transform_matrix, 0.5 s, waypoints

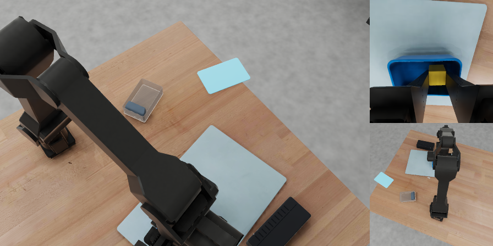R 313 84 26, 0 0 -100, 30 -95 0, 20. Camera 437 14 709, -38 29 -88, 61 80 0
matrix: 0.952 0.305 0.000 0.313 0.305 -0.952 -0.001 0.084 -0.001 0.000 -1.000 0.026; gripper: 0.020

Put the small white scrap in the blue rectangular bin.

matrix: 0.952 0.305 -0.001 0.313 0.305 -0.952 -0.001 0.084 -0.001 0.000 -1.000 0.026; gripper: 0.032
